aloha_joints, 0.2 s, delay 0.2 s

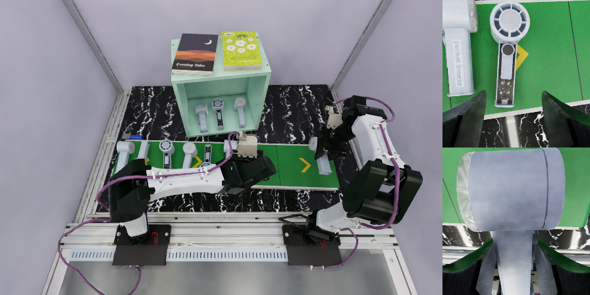R joints -17 88 73 -66 -9 -10, 260 -360 142, 18 11 -98, -10 -99 -13, 38. L joints -72 103 75 -26 -42 -52, 225 -80 138, 78 -21 -59, -16 -98 15, 57. Camera -117 8 853, 51 1 -86, 1 -100 -1
[-1.263, 1.791, 1.306, -0.446, -0.740, -0.914, 0.66, -0.293, 1.538, 1.266, -1.159, -0.154, -0.179, 0.44]

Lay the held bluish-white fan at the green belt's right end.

[-1.307, 1.854, 1.188, -0.183, -0.930, -0.750, 0.67, -0.376, 1.504, 1.163, -0.931, -0.091, -0.347, 0.00]
